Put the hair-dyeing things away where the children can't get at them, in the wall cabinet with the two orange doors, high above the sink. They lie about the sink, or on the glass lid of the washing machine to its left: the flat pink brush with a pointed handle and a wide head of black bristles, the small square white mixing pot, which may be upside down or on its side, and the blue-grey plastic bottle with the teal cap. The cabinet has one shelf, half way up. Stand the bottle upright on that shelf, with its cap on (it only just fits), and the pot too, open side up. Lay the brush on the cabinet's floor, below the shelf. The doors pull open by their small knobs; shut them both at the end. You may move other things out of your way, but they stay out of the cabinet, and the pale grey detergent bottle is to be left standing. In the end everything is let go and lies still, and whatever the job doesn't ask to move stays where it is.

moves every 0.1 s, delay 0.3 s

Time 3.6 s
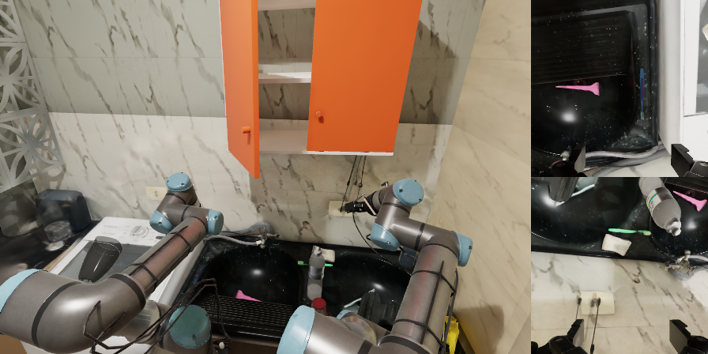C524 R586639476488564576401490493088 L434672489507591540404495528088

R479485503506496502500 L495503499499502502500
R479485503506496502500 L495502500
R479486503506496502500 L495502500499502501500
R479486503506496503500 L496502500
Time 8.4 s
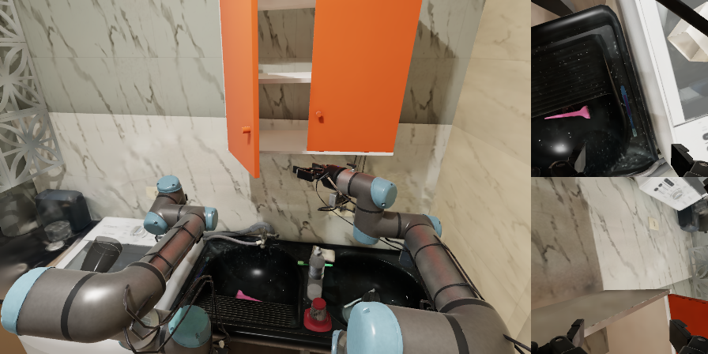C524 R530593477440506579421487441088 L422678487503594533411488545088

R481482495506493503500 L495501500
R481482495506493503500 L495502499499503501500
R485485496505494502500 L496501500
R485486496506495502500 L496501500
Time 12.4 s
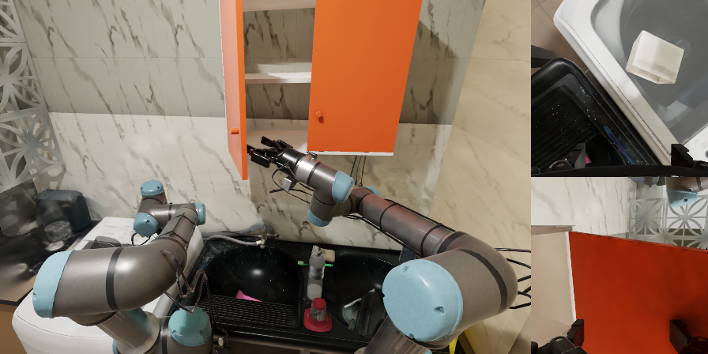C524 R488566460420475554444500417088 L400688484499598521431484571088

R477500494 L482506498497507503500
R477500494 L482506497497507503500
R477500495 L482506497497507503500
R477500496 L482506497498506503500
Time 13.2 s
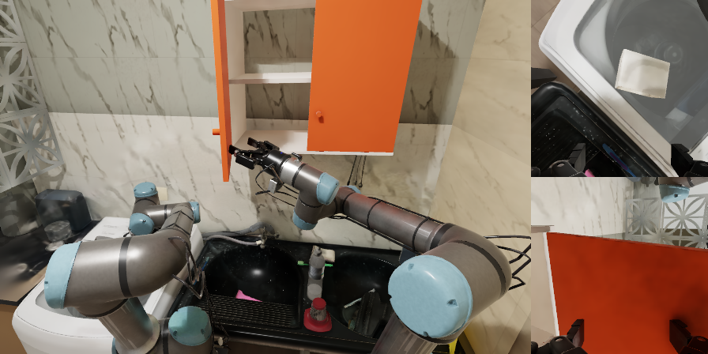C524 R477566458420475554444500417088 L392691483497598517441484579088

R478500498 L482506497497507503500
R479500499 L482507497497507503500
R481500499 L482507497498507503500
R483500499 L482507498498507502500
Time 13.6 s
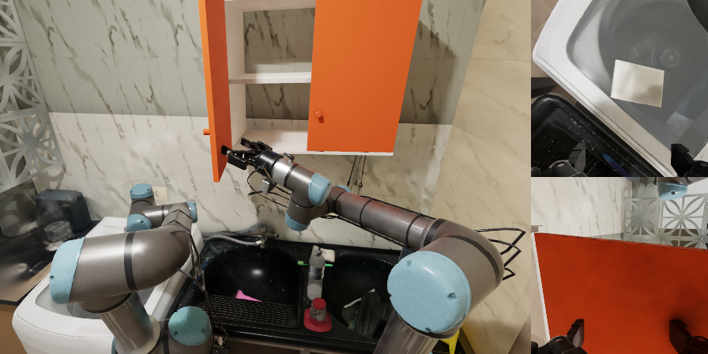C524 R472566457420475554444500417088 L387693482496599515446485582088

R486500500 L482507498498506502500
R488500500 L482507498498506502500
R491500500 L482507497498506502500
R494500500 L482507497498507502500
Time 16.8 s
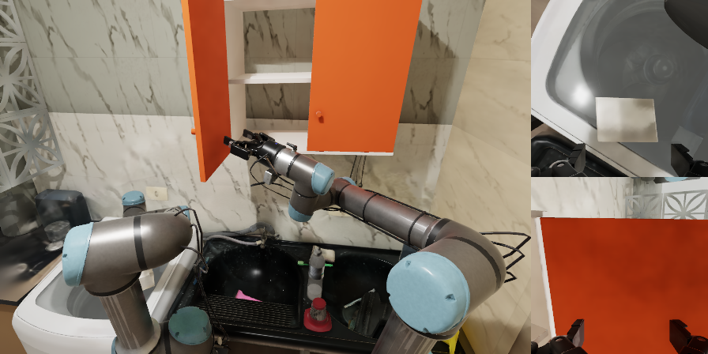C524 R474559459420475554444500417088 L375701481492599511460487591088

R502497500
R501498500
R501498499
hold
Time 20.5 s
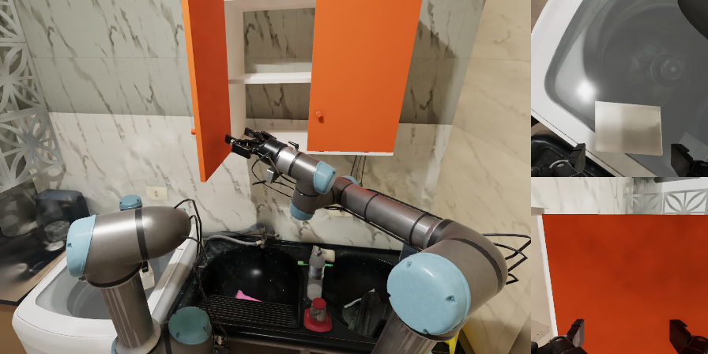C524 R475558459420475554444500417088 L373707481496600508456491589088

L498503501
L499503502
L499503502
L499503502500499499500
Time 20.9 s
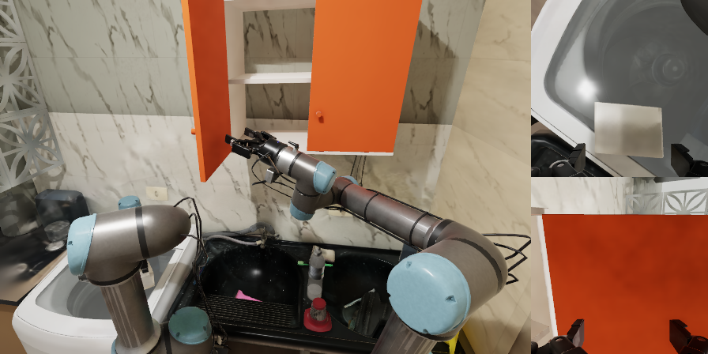C524 R475558459420475554444500417088 L373708481497600508455491589088

L499503501
L499503501
L499503501
L499503501
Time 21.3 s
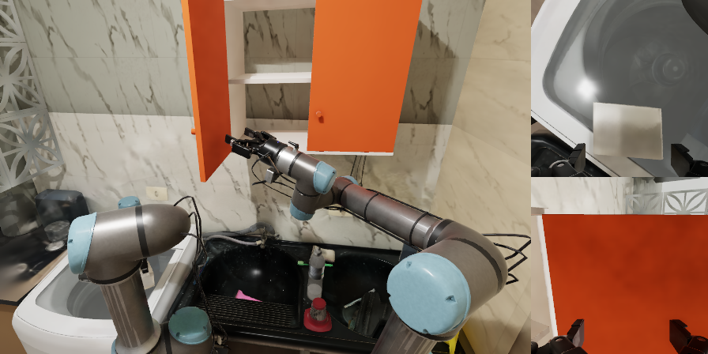C524 R475558459420475554444500417088 L373708481497600508454492589088

L499503501
L499503501
L499504500
L500504500
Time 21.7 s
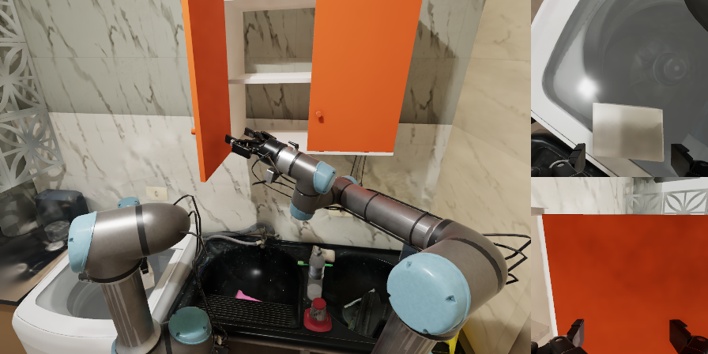C524 R475558459420475554444500417088 L373709481498600508454492588088

L500504500
L500504500
L500504500
L500504501
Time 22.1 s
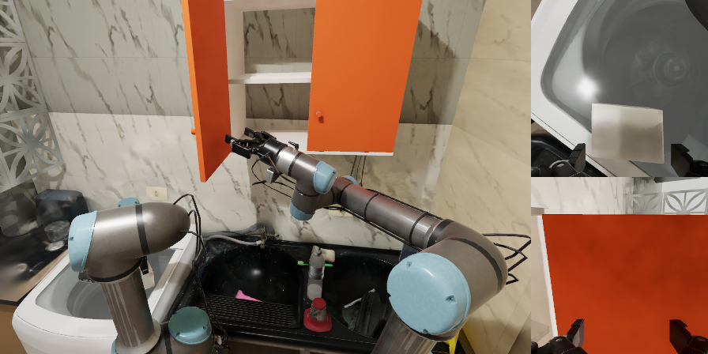C524 R475558459420475554444500417088 L373710481498600508454492588088

L500504501
L500504501
L500504500
L500504500
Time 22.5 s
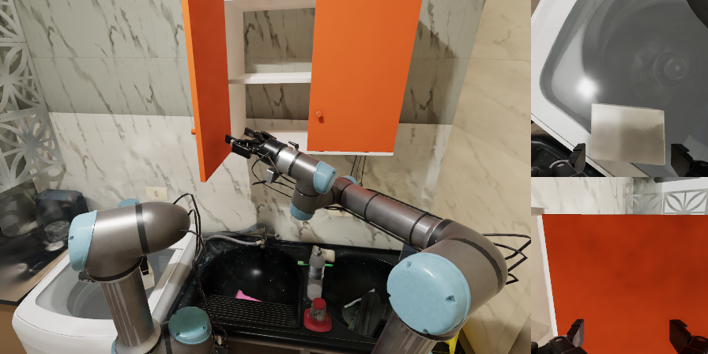C524 R475558459420475554444500417088 L373711481498600508454492588088

L500504500
L500503500
L500503501
L500504501
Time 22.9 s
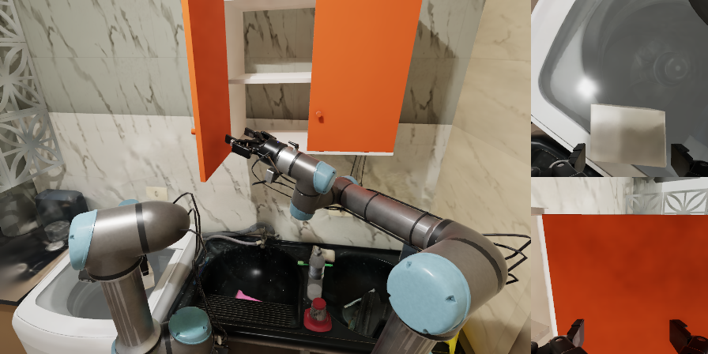C524 R475558459420475554444500417088 L373712481498600508454492588088

L500504501
L500504501
L500504501
L500504500
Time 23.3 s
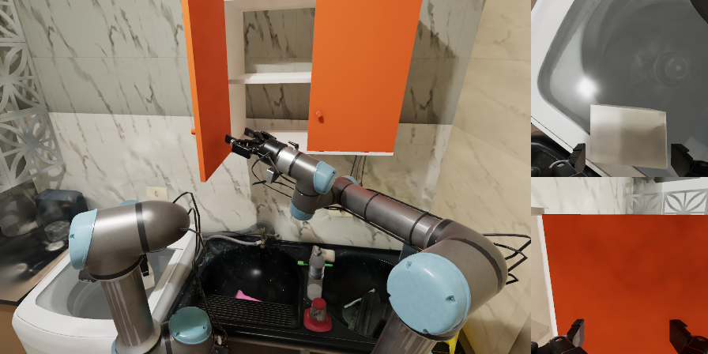C524 R475558459420475554444500417088 L373713481498600508454492588088

L500504500
L500504500
L500503500
L500504501
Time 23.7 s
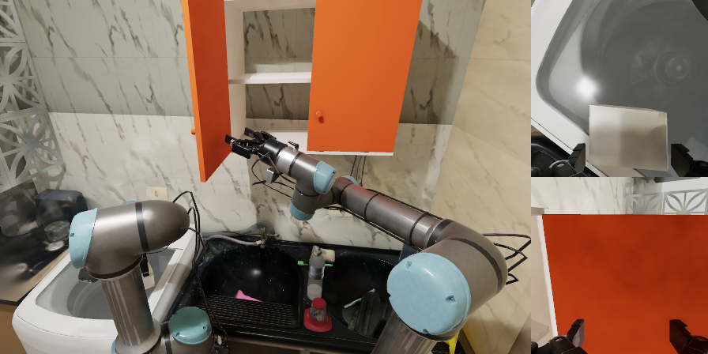C524 R475558459420475554444500417088 L373714482498600508454492588088

L500504501
L500504501
L500503501
L500503500
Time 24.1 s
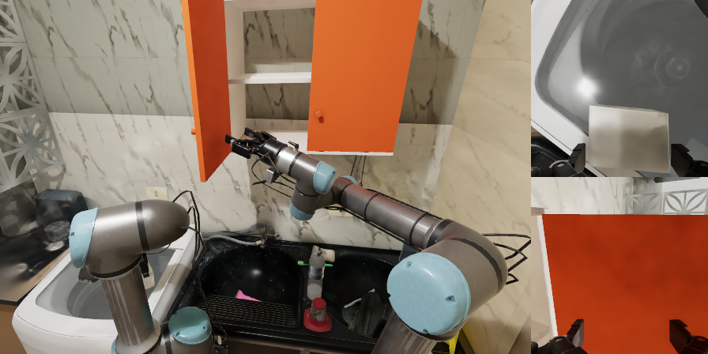C524 R475558459420475554444500417088 L373714482498600508454492588088

L500503500
L500504500
L500504501
L500504501
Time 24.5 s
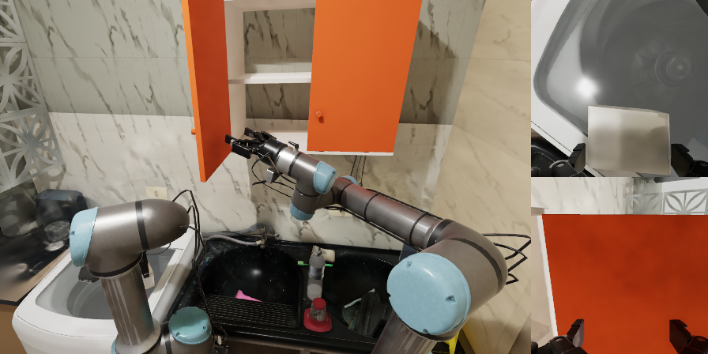C524 R475558459420475554444500417088 L373715482498600508454492588088

L500504501
L500504501
L500504500
L500504500
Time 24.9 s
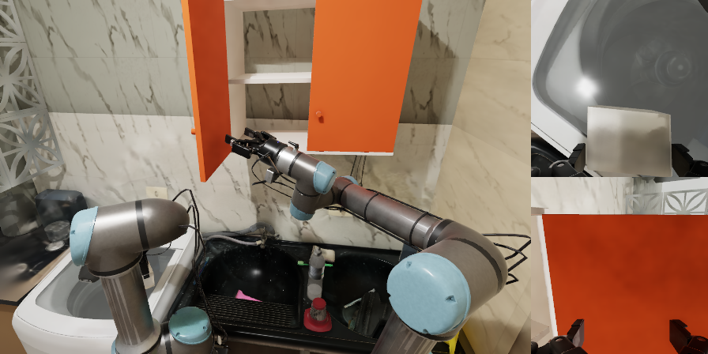C524 R475558459420475554444500417088 L373716482498600508454492588088

L500504500
L500504501
L500504501
L500504501
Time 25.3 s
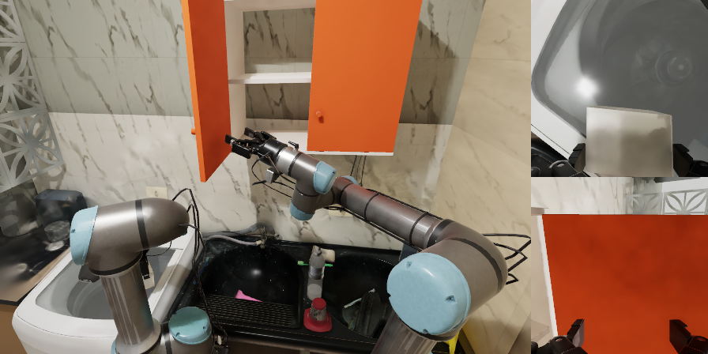C524 R475558459420475554444500417088 L373717482498600508454492588088

L500503501
L500503500
L500504500
L500504500
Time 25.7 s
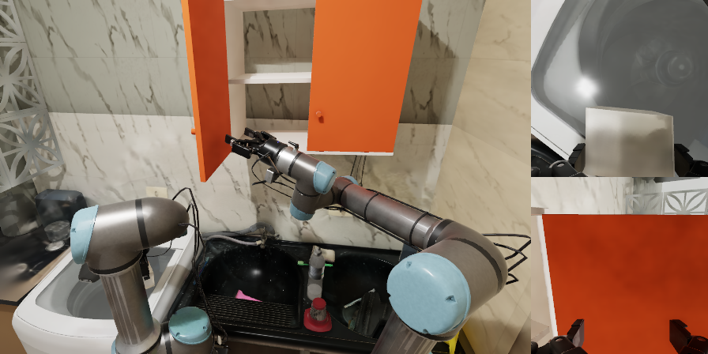C524 R475558459420475554444500417088 L372718482498600508454492588088

L500504500
L500504501
L500503501
L500502501500499500460
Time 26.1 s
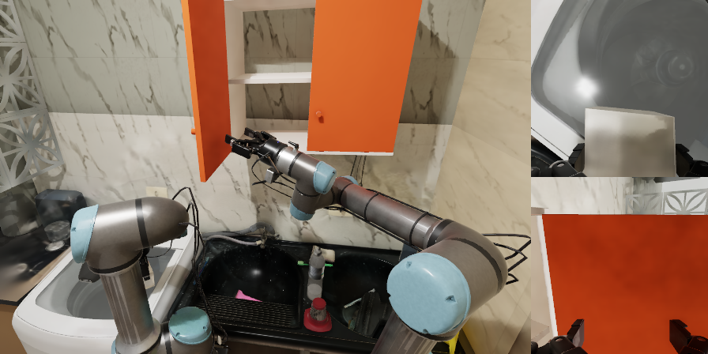C524 R475558459420475554444500417088 L373719482498600508454492588088

L500502500500499500460
L500501500500499500460
hold
L500501500500500500460
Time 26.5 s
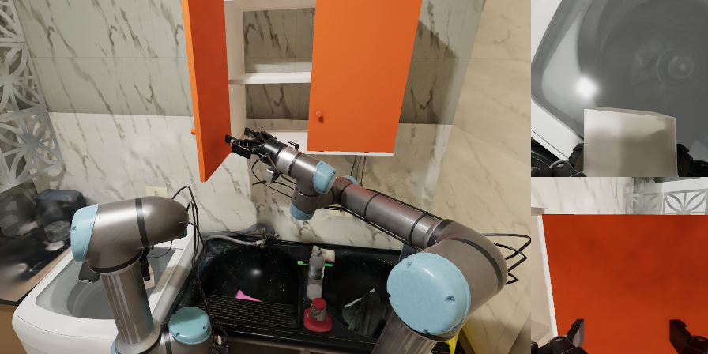C524 R475558459420475554444500417088 L372719482498600508454492588088

L500501500500500500460
L500500500500500500460
hold
L500499500
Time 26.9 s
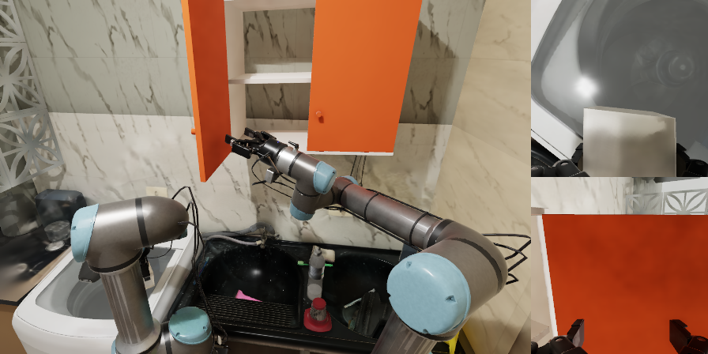C524 R475558459420475554444500417088 L372719482498600508453492588084

L500498499
L500498499
L500498499
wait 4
R503506506500501500500
R514524522499505500500
R532550543497511499500
R555581564495518499500
R550571556495516499500
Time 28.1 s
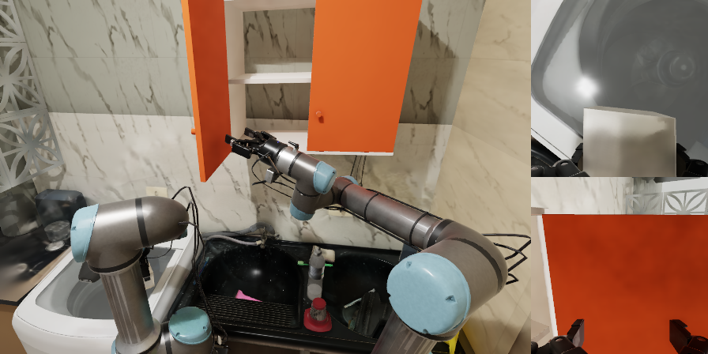C524 R475558459420475555444500417088 L373719482498600508453492588084

R570591565494520499500
R589607566492524499500
R575589552494520499500
R593603549493524500500
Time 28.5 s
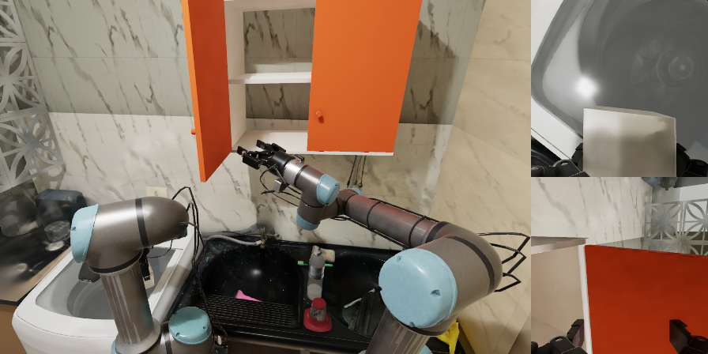C524 R485573471427477564435498424088 L372719482498600508453492588084

R570576532495518500500
R585587528494522500500
R594593520493524501500
R577575513494519501500
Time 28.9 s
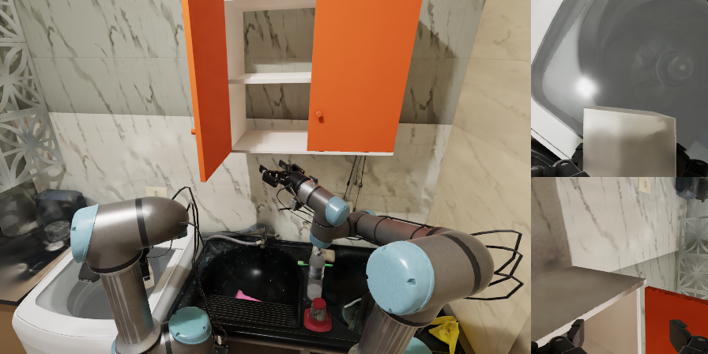C524 R505596484439481577422494437088 L372719482498600508453492588084

R579576506494520501500
R571566500494518501500
R559554497495515501500
R542538497497511500500
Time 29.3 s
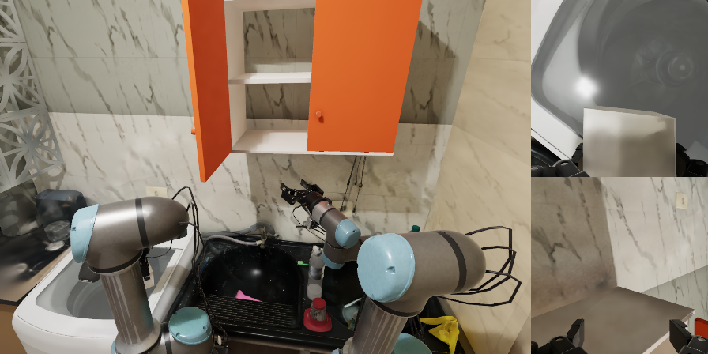C524 R525616489454485587413491452088 L372719482498600508453492588084

R526523497498507500500
R514512498499504500500
R507506499
R503503499
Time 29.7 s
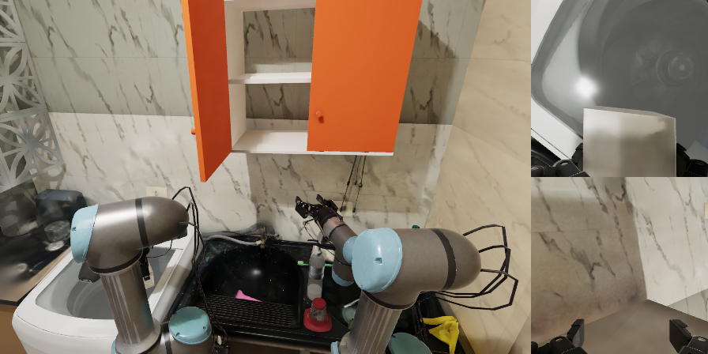C524 R540629488465488593407489464088 L372719482498600508453492588084

R502501499
hold
hold
hold
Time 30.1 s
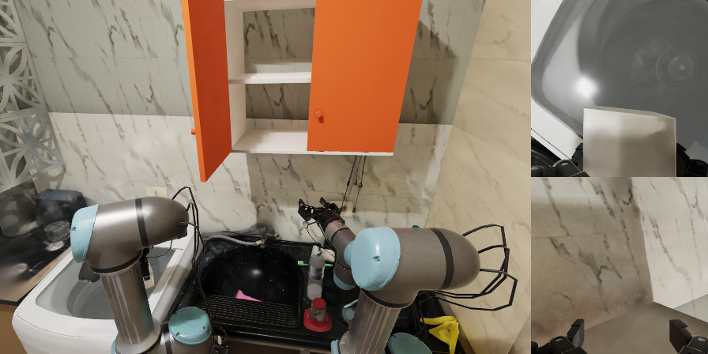C524 R542632488468489594406488467088 L372719482498600508453492588084

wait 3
R502501505
R512505517499504500500
R528512535498510500500
R548521557497517500500
R571532576496524500500
R593546591495530500500
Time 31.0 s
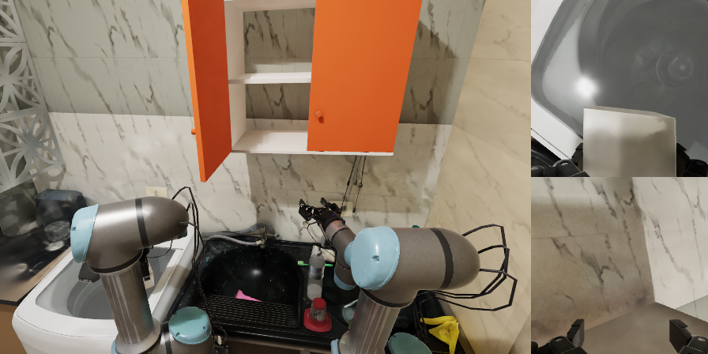C524 R543632489469489594406488468088 L372719482498600508453492588084

R579540574496525500500
R595552578495529500500
R611566578494533500500
R592556561495527500500
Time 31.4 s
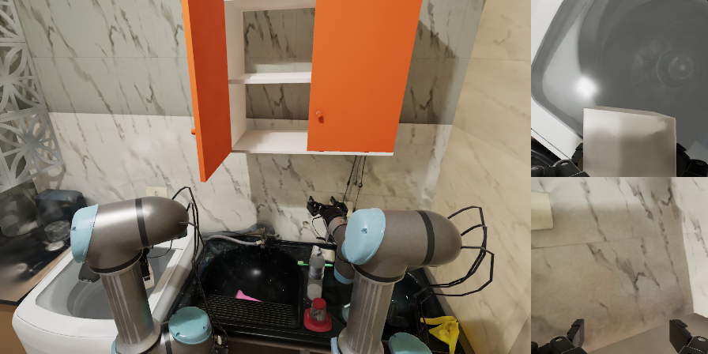C524 R558638505486492599402487485088 L372719482498600508453492588084

R610573562494532499500
R582556543496523499500
R602574542495529499500
R578558529496522499500
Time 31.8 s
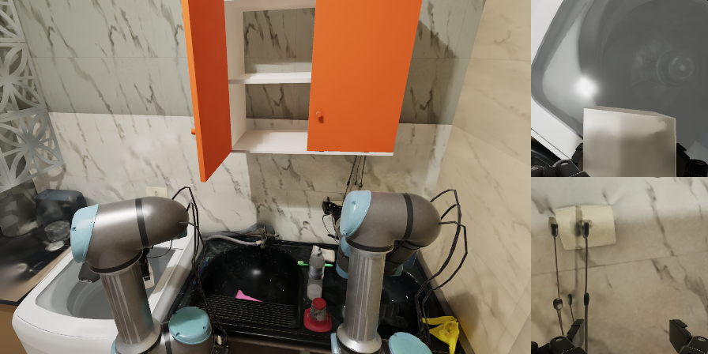C524 R582652522510496599401487510088 L372719482498600508453492588084

R600578527494528499500
R616597520493533499500
R596582513494527499500
R607597504493531499500
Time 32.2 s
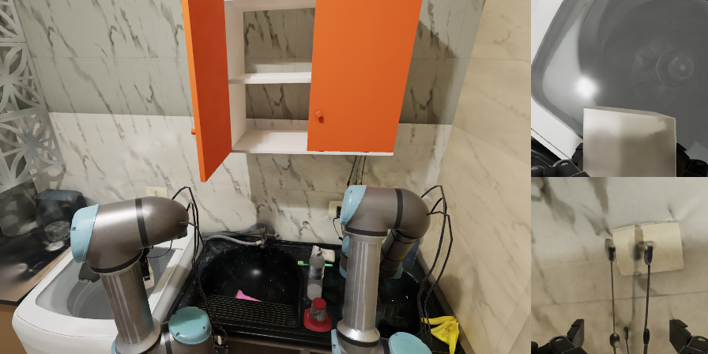C524 R605667531532500595406489531088 L372719482498600508453492588084

R577572499495523499500
R585585489494526499500
R589593480493528499500
R571576481495522499500
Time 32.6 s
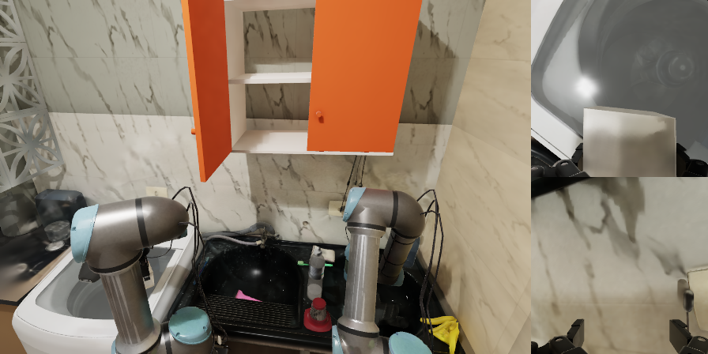C524 R630687535554505584416492554088 L372719482498600508453492588084

R571581474494523499500
R564577469495522499500
R557572468495520499500
R545558472496517499500
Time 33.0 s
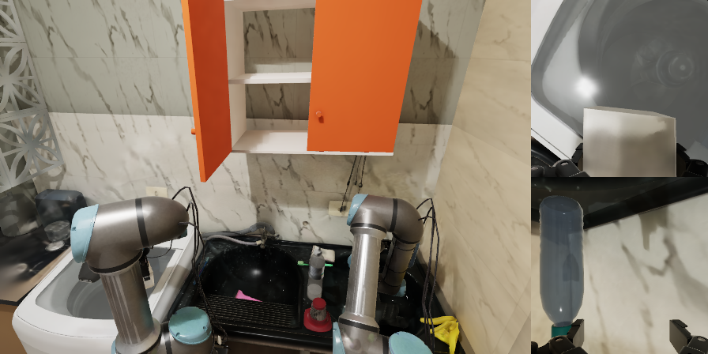C524 R649707531570508571429495571088 L372719482498600508453492588084

R530540480497511499500
R517524487498507499500
R509513493499503500500
R504507497
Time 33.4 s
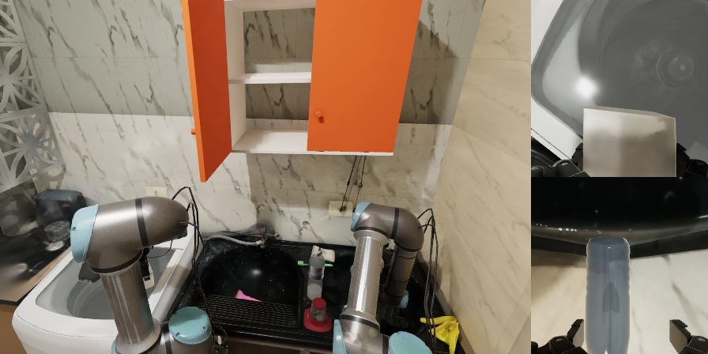C524 R663723524581510558442499581088 L372719482498600508453492588084

R502504498
R501503499
R500502500
hold
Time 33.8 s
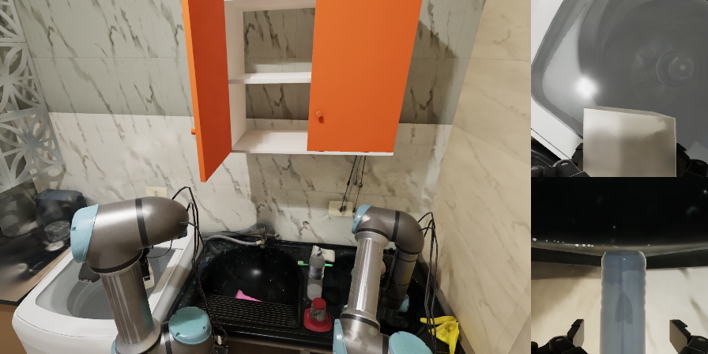C524 R666727521583511554445500584088 L372719482498600508453492588084

hold
hold
hold
hold
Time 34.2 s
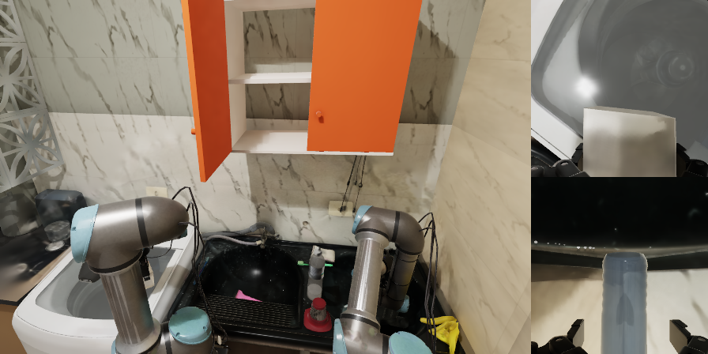C524 R666728521583511554445500584088 L372719482498600508453492588084

L501496500
L501492500
L506481501
L510471503502499500490
L523460506505498500490
L535452510508498499490
L551448514512497499490
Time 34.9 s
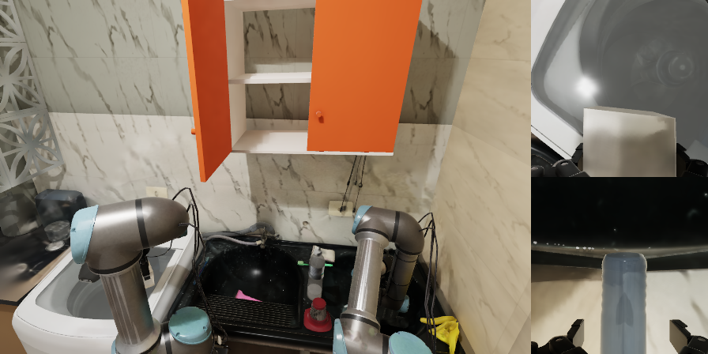C524 R666728521583511554445500584088 L373717482498600508453492588084

L563446518516496498490
L573446519518495497490
L558459515515496497490
L561459515516496497490
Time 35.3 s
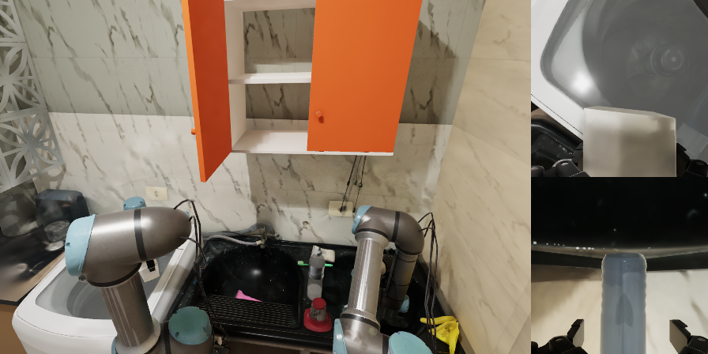C524 R666728521583511554445500584088 L380707484498599514452487587084

L563459516517496496490
L570455518520495496490
L576451519522495495490
L560461515517496495490
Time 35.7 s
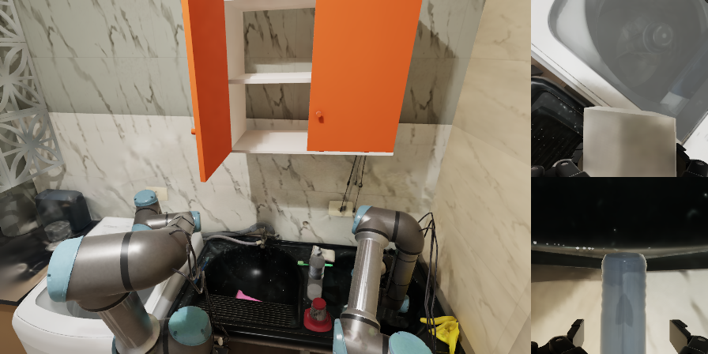C524 R666728521583511554445500584088 L396695488500596527448477582084

L562460515518496494490
L564459515519497493490
L570455517522497492490
L576451518524497491490
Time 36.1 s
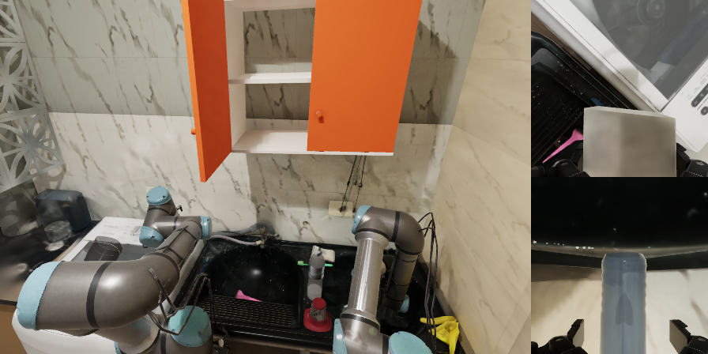C524 R666728521583511554445500584088 L413684492502591542444466576084

L560461514519497493490
L562460514519497492490
L564458514520498490490
L571454516522498489490
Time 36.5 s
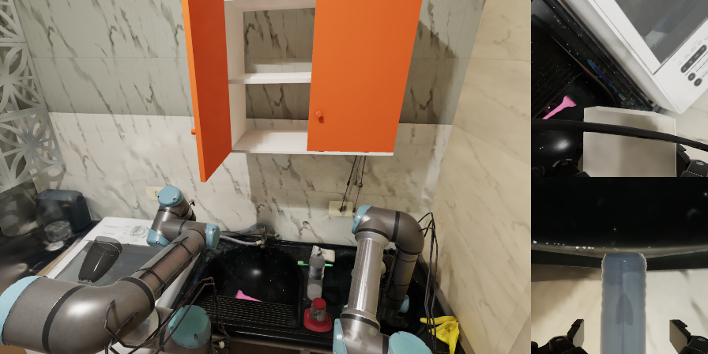C524 R666728521583511554445500584088 L429674495506582557440457568084

L577450516524498487490
L561461512519498489490
L563459511519499489490
L565458508518499488490
